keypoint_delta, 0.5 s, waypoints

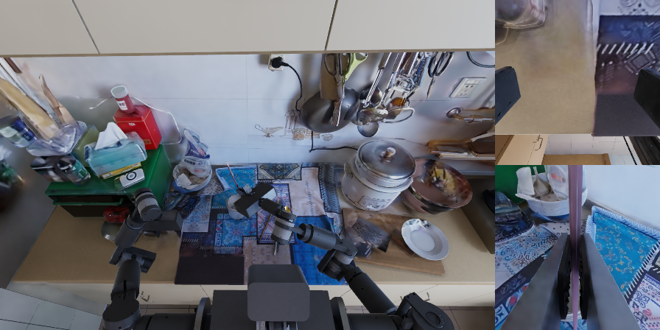R -48 862 566, -57 50 65, 75 0 66, 5. L -358 964 416, 2 100 -3, 100 -2 -1, 86. Camera 1062, -1 77 64, 100 2 0

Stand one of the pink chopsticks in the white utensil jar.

R469509516492480506485480501
